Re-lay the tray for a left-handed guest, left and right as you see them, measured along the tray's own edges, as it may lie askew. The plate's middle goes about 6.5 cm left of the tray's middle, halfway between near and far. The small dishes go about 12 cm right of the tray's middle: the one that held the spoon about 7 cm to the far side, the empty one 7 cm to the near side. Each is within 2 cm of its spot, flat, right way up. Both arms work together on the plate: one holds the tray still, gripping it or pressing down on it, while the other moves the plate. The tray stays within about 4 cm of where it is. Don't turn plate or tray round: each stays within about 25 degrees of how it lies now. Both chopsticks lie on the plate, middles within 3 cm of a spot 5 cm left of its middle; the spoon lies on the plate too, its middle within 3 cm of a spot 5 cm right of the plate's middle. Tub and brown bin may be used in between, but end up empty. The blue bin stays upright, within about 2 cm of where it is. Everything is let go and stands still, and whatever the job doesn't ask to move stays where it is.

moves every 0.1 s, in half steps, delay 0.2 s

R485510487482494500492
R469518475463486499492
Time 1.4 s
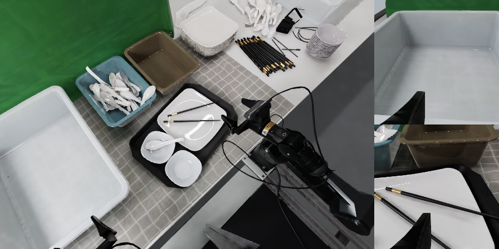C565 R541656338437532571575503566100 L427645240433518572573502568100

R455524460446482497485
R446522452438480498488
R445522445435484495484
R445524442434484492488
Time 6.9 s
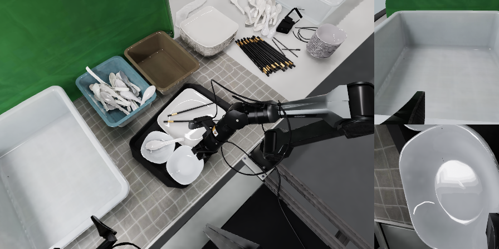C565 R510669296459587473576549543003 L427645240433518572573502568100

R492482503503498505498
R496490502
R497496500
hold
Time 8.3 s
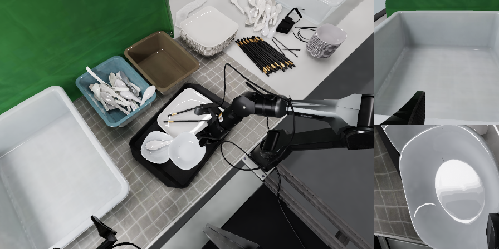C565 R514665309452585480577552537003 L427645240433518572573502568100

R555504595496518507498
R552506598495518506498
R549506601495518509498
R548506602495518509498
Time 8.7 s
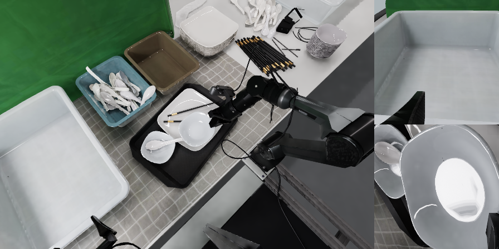C565 R523665327447584487580554527003 L427645240433518572573502568100

R548506602495520509498
R547504604496520510498
R547506604496520510498
R545506605496520510498
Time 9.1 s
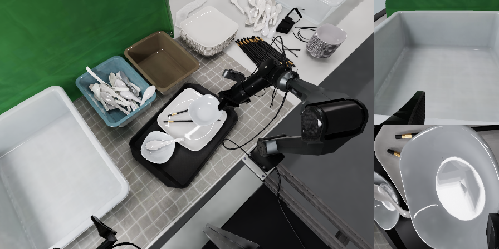C565 R533666346444583493581556516003 L427645240433518572573502568100

R545506605496522510498
R545506605495522512498
R545508605495522512498
R544508604495522512498
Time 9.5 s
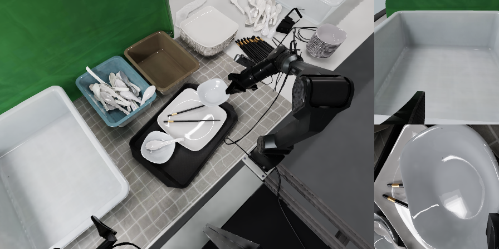C565 R542667365441581500581559505003 L427645240433518572573502568100

R544508604495522512498
R542524597495522512498
R539540591495520512498
R524564560495514509498
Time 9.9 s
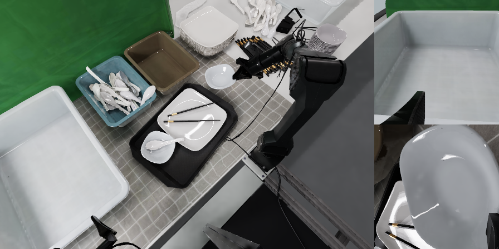C565 R550669384439579508579561495003 L427645240433518572573502568100

R512580535497508506498
R502574515
R499562504
R497538497
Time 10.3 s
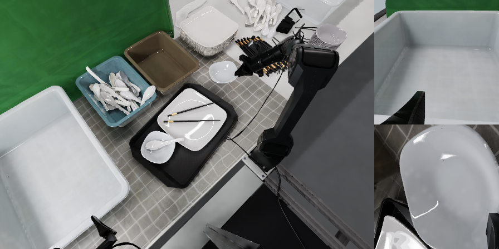C565 R555679394437577510576563488003 L427645240433518572573502568100

R496522496
R496512496
R494510495
R494508495
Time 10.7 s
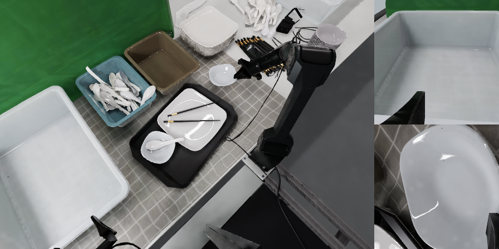C565 R555684394438577511577563489003 L427645240433518572573502568100

R495508493
R497508495
R498506496
hold
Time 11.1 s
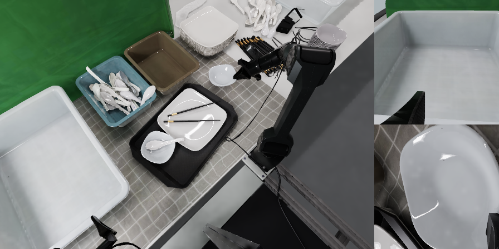C565 R555684394437577511576564488003 L427645240433518572573502568100

hold
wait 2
R503508497500500500514
R505516497500498500508
R505514497500498500507
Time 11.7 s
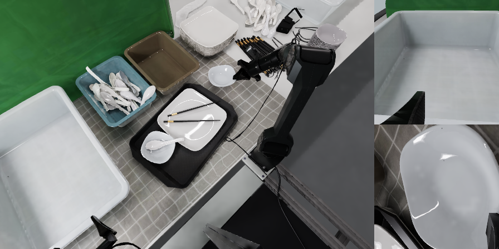C565 R554685394436576511575565488004 L427645240433518572573502568100

R503508500
hold
hold
hold
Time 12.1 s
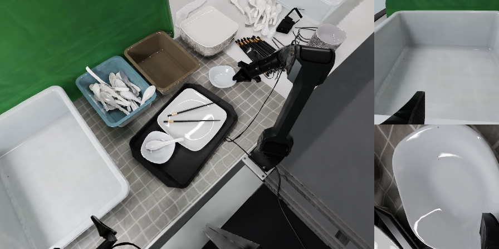C565 R555686393436576510575565488013 L427645240433518572573502568100

R513482498
R527464494
R522438490500500497500
R511414488500498494500
R469426453498498493500
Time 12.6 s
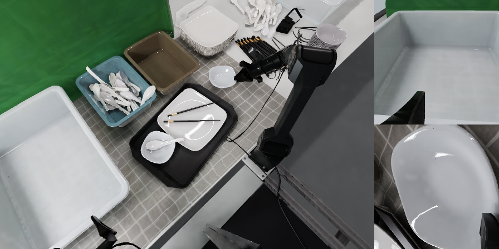C565 R557685393436576511575565487013 L427645240433518572573502568100

R439446418498498490500
R415472391498496490500
R409488386497496489500
R412494389499498489500
